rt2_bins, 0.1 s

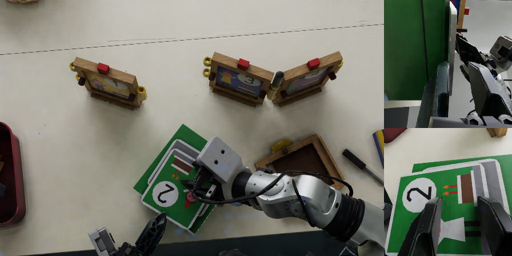R 251 5 94, 36 72 -59, 80 -56 -20, 35. L 179 59 86, 82 -57 1, -1 0 100, 20. Camera 85 14 946, 28 -2 -96, -6 -100 0

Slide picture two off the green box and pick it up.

0 129 126 133 127 130 129 145 128 128 128 128 128 128 196
